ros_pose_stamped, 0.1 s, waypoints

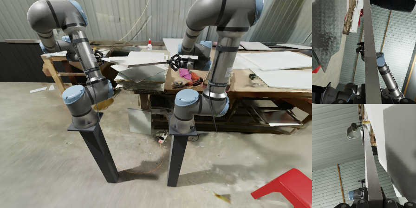R 458 -215 1097, 44 89 -9, -24 2 -97, 17. L 457 274 1110, -6 -100 -1, 20 -2 98, 17. Camera -571 -171 1483, 78 4 -62, 5 -100 0
right_pose: {position: {x: 0.4582, y: -0.2151, z: 1.0972}, orientation: {x: -0.695, y: 0.248, z: -0.079, w: 0.671}}
right_gripper: {position: 0.0167}
left_pose: {position: {x: 0.4569, y: 0.2745, z: 1.1096}, orientation: {x: 0.708, y: 0.053, z: -0.092, w: 0.698}}
left_gripper: {position: 0.0167}

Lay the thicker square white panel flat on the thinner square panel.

right_pose: {position: {x: 0.4691, y: -0.2196, z: 1.0832}, orientation: {x: -0.695, y: 0.234, z: -0.095, w: 0.673}}
right_gripper: {position: 0.0000}
left_pose: {position: {x: 0.4680, y: 0.2698, z: 1.0932}, orientation: {x: 0.708, y: 0.037, z: -0.077, w: 0.701}}
left_gripper: {position: 0.0000}
